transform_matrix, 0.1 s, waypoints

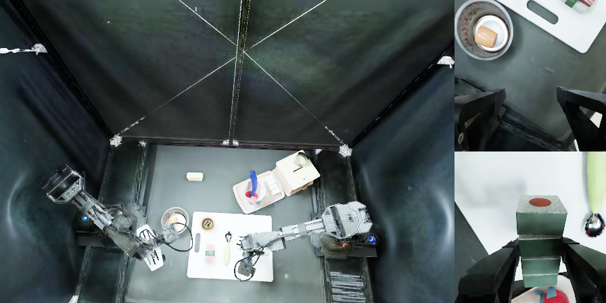R -71 -89 82, 0 0 -100, 27 96 0, 38. L -102 267 174, 9 -16 -98, -87 -49 0, 58. Camera -189 37 1257, 42 -2 -91, 3 -100 3
right matrix: -0.963 0.269 0.005 -0.071 0.269 0.963 -0.004 -0.089 -0.006 -0.003 -1.000 0.082; gripper: 0.038
left matrix: 0.481 -0.872 0.088 -0.102 -0.858 -0.489 -0.157 0.267 0.180 0.000 -0.984 0.174; gripper: 0.058

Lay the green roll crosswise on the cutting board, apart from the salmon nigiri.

right matrix: -0.990 0.140 0.007 -0.091 0.140 0.990 -0.004 -0.106 -0.007 -0.003 -1.000 0.067; gripper: 0.022
left matrix: 0.482 -0.872 0.088 -0.102 -0.858 -0.490 -0.154 0.267 0.178 -0.001 -0.984 0.173; gripper: 0.059
